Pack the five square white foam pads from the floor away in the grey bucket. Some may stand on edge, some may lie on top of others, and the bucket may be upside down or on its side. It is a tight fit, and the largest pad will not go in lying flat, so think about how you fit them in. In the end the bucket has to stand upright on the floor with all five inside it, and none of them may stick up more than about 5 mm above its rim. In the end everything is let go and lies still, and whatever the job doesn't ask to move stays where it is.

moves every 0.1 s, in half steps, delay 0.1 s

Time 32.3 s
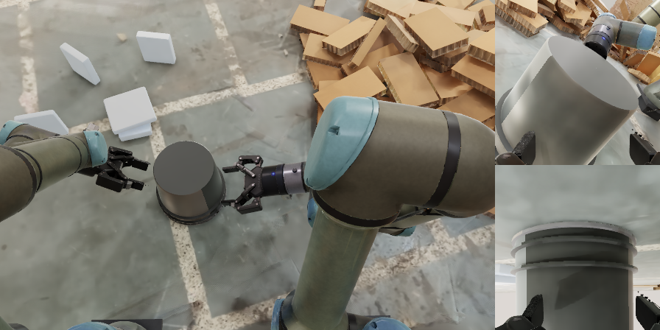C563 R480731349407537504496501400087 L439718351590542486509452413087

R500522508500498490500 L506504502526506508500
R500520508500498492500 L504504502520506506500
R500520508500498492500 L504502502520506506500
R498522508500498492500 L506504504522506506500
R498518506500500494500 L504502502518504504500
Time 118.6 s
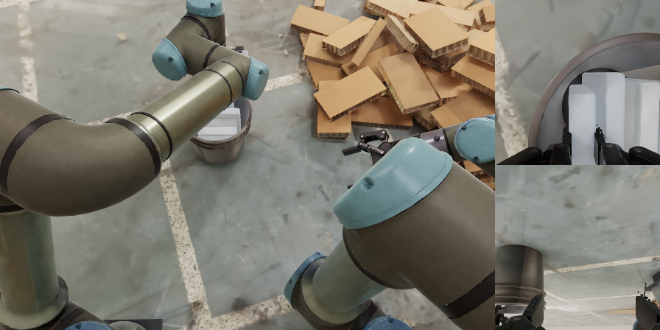C563 R553701345416554500500500400087 L478716405500600494500494400025

L494416500
L484386486
L472392474
L464394464500500500540
L462396464500500500540
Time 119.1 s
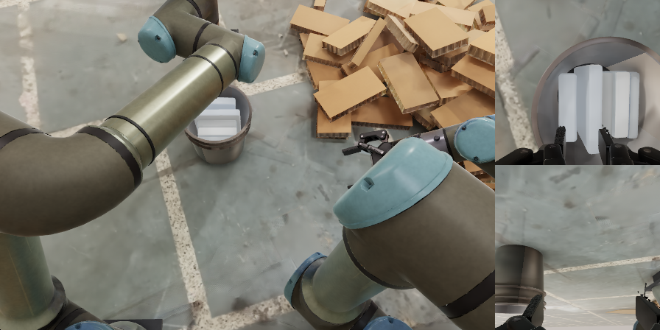C563 R553701345416554500500500400087 L474695401500600494500494400035

L476432478500500500540
L492470492502500500539
L500498502500500500525
L502498500500500500512
hold
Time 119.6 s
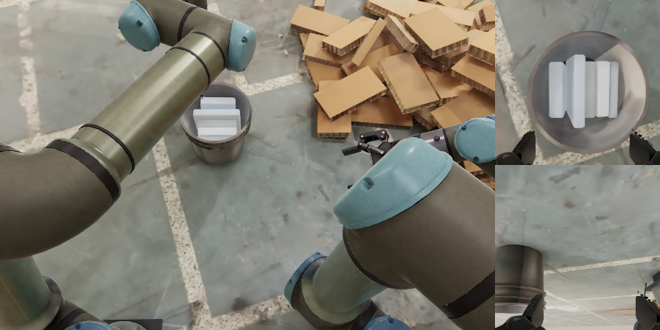C563 R553701345416554500500500400087 L471687398500600494500494400087

hold
hold
hold
hold
hold
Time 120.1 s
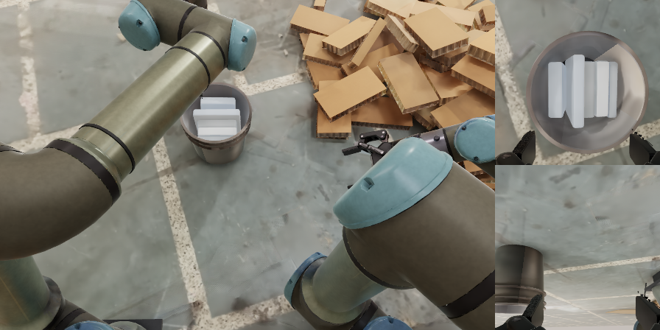C563 R553701345416554500500500400087 L471687398500600494500494400087

hold
hold
hold
hold
hold
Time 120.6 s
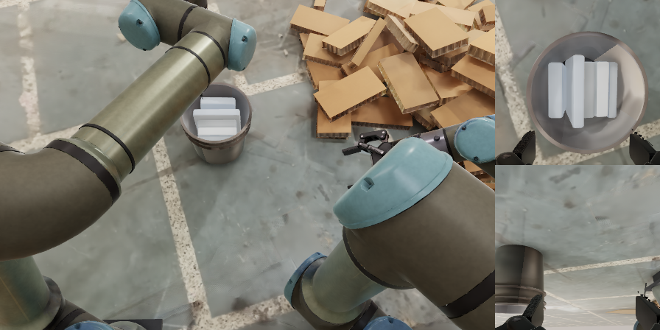C563 R553701345416554500500500400087 L471686398500600494500494400087

hold
hold
hold
hold
hold
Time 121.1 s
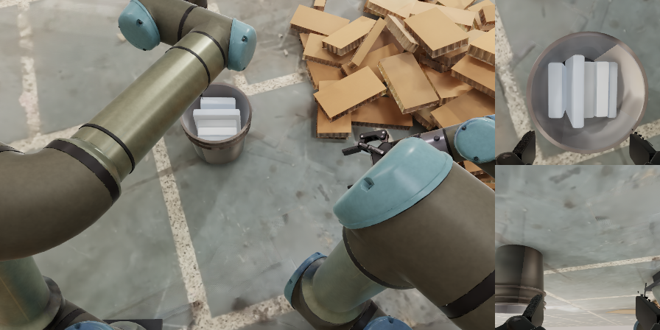C563 R553701345416554500500500400087 L471686398500600494500494400087

done
